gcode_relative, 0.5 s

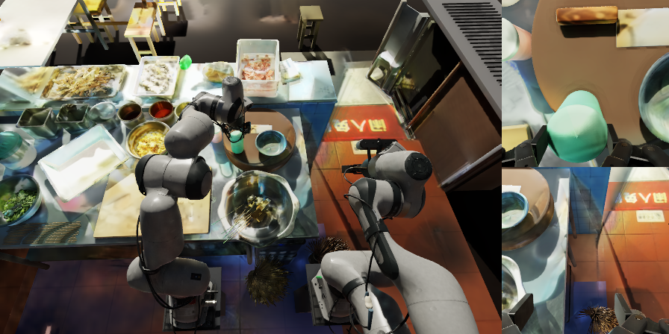R 347 -362 391, 48 1 -88, -2 -100 -2, 89. L 663 99 198, 0 0 -100, -9 -100 0, 67. Camera -122 49 1249, 50 -1 -87, -3 -100 0

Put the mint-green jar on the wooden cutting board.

T2 G91 G1 X0.3 Y-0.1 Z0.1 A0.1 B0.1 C0.1 S89.2
